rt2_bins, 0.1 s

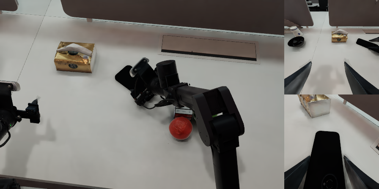R 473 -8 18, 49 62 -61, 82 -56 10, 87. L 267 322 166, 88 1 -48, 0 -100 0, 88. Camera -180 -91 960, 54 6 -84, 12 -99 0

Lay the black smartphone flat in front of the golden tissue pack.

0 128 128 127 131 133 128 0 128 128 128 128 128 128 0
